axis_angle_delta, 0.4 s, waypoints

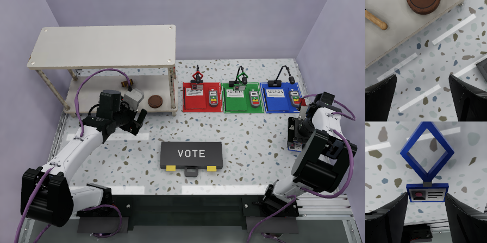R 224 -433 65, 16 -4 -99, -19 -98 1, 53. L 309 211 129, 63 -32 -71, -53 -84 -9, 81. Camera -176 -5 964, 49 2 -87, 0 -100 -2

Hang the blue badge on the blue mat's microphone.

right position: 3.0 1.0 1.7; rotation: -0.02 -0.99 0.11 12.0; gripper: 1.3
left position: 5.0 -3.8 -0.3; rotation: -0.70 -0.59 -0.40 7.7; gripper: 8.5
